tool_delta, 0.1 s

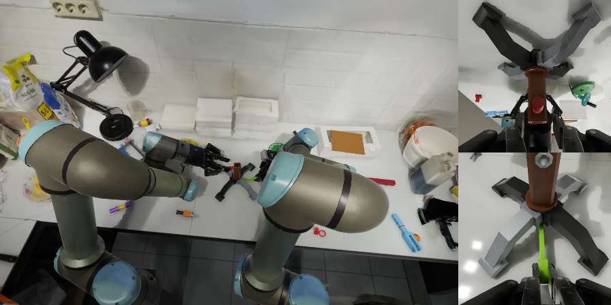R 144 1019 555, -49 87 -4, -4 2 100, 12. L 7 904 551, 87 49 3, -3 0 100, 38. Camera 1053, 1 83 56, 100 -2 0

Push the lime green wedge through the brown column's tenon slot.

R503500501500500500488 L500500500500500500501
